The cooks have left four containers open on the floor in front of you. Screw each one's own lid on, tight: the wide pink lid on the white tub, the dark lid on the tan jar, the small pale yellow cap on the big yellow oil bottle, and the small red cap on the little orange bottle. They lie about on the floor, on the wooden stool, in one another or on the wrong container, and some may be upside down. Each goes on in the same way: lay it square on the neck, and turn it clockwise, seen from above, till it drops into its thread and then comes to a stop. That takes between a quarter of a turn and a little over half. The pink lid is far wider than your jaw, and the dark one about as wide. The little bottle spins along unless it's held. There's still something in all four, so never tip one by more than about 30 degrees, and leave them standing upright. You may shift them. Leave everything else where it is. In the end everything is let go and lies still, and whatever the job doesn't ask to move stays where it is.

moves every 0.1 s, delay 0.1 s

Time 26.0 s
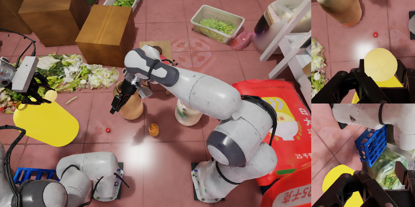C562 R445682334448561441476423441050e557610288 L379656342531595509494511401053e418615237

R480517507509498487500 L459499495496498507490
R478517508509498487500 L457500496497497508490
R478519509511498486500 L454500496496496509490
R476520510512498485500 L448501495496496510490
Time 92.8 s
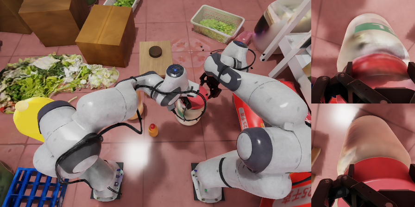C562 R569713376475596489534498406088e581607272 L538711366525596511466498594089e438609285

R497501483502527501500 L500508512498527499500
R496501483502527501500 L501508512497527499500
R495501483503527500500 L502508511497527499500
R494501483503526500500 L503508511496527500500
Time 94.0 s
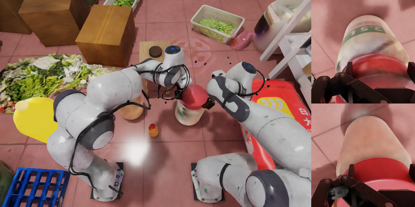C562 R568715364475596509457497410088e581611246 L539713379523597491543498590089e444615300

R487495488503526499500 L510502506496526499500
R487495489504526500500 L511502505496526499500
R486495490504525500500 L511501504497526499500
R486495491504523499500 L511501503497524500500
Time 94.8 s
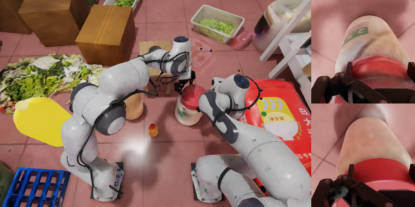C562 R563715358482597519421498438088e574616232 L543714384516597481578499563089e450622312

R490495497503514499500 L508501497497516499500
R490495498504513499500 L508501496496515499500
R492495499504508499500 L506501494496511499500
R494495500504504499500 L504500493496507500500
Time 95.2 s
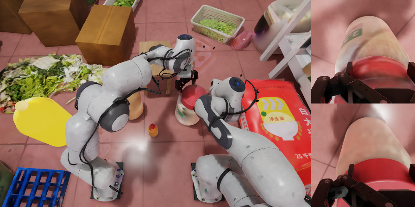C562 R561715357486597521413498450088e572618229 L545714386514597479585499552089e452625315

R496495501503501499500 L502500492496504500500
R497495502503500499500 L501500491497503500500
R497495503 L501500490497503499500
R497495503 L500500490497503499500
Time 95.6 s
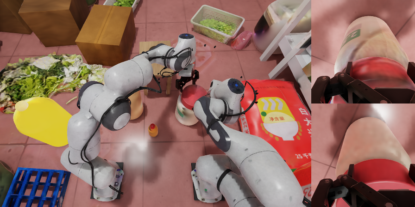C562 R561715357486597522413498451088e572619228 L546714386513597479586499551089e453626317

R497495503 L500500490497503499500
R497495503 L500500490497502499500
R497495503 L500500491497501500500
R497495503 L500500491497501500500
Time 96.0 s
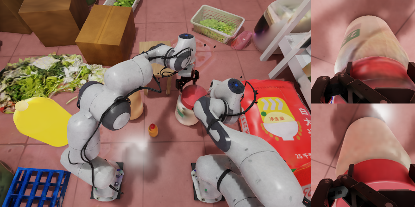C562 R561715357486597522413498451088e572619228 L546714386514597478587499549089e453626317

R497495503 L500500491
R497495503 L500500491
R497494503 L500500492
R497494502 L500500492
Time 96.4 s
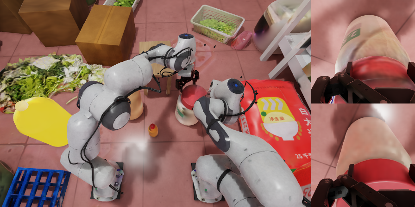C562 R561715357486597522413499451088e571619228 L546714386514597478587499549089e453627317

R497494502 L500500492
R497494502 L500500492
R497494502 L500500492
R497494502 L500500492
R497494502 L500500492
R497494502 L500500492
R499493498 L498499496
R502493494 L495497501
R507491486 L491495510
R513490478 L486493519
R518489479502495500500 L480492519498495500500
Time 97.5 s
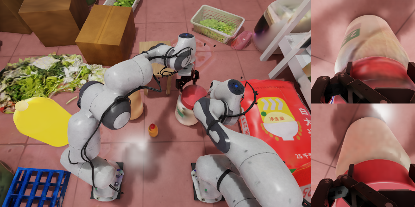C562 R561715356486596522413499451088e572620226 L546714387514596477587499549088e453627318

R524489484502490500500 L474492517498491500500
R528490495503483499500 L471494505498483501500
R530493504502478498500 L471494495499477501500
R529495510501475497500 L471494485500474501500
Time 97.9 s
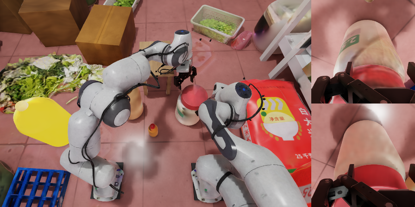C562 R565713352481595523420499440088e574623222 L543714392517596477581500559088e451627318

R527496515499473497500 L468493478500472501500
R524496520498472497500 L464492474500471502500
R523497524497471496500 L462492474501471502500
R522499526496471496500 L462493474501471502500
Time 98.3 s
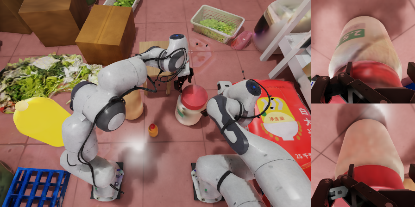C562 R569712355475595521439501421088e578620227 L542714387523596482562500578088e448621312

R522500527496471496500 L463494474501470502500
R522500527496472496500 L466494474500470501500
R522500527497472495500 L469494474501470501500
R521500527497472495500 L472494473501470501500
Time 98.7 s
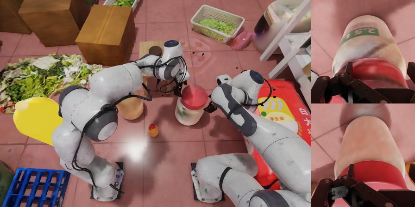C562 R570713361471595513463501407088e583614239 L538713381526596488538501592088e444615303

R520499527498471495500 L475495472501470501500
R519499527498471495500 L477495472501470500500
R518500527498471495500 L479494472501470500500
R517500526497472495500 L481494473501470500500
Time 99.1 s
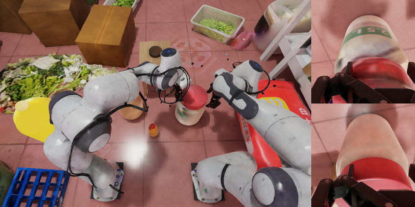C562 R571712368469595506490503401088e585610252 L536713375527596496511501599088e441612294

R516500526497472495500 L483495473501471500500
R513501526497472495500 L486497473501471500500
R512501526498472495500 L485497476501471501500
R511501526498472496500 L484496478502472502500
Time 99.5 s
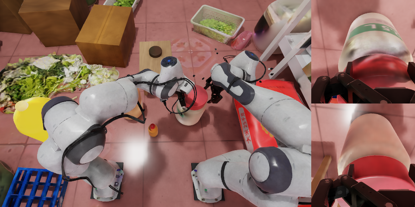C562 R570712374470595497518503402088e585608263 L538713368528596503482502598088e439610288

R510500525498472496500 L486496478502472502500
R507500519498477497500 L490496484502477502500
R504499514498483497500 L493497488502482501500
R500499506498489497500 L497498494501489501500
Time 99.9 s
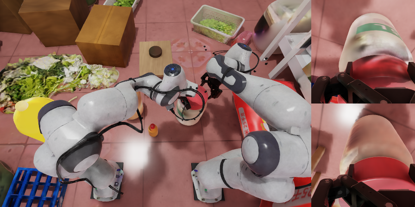C562 R568713378473596490541502409088e583607272 L539712364526596510459501591089e438609284

R498498500498494498500 L501500499501494501500
R497498499499497498500 L502500500501497501500
R495499497499497498500 L504500502
R496499496498500498500 L504500503501501500500
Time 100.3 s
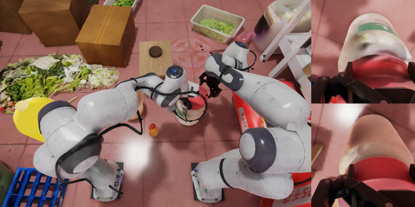C562 R568713379473596489544502410088e582607274 L539712364525596512456501590089e438609284

R497499494498503498500 L503500505501504500500
R498499491498511498500 L502501508500511500500
R499500487498518498500 L500501512500518500500
R500499485499523499500 L500500514500523500500
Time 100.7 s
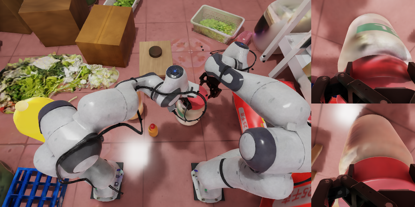C562 R568714378473596489538500408088e582607273 L539713365524596511462499593089e438609285

R499497484501525499500 L501499515499525499500
R498494484502526499500 L502497516500525498500
R497494484502526499500 L503496516499525498500
R496494484503526499500 L504497515499525498500
